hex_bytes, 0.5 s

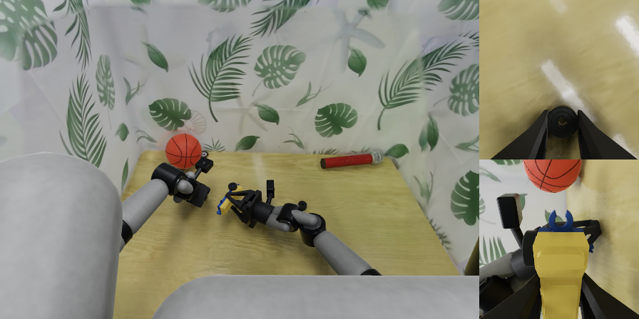R -22 586 408, -85 13 51, 11 99 -7, 31. L -121 651 464, 22 89 41, 87 0 -49, 26. Base. Camera 666, 1 72 70, 100 -1 0

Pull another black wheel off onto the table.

800800800800800800E5B7F981281B7F780180CE45800800800
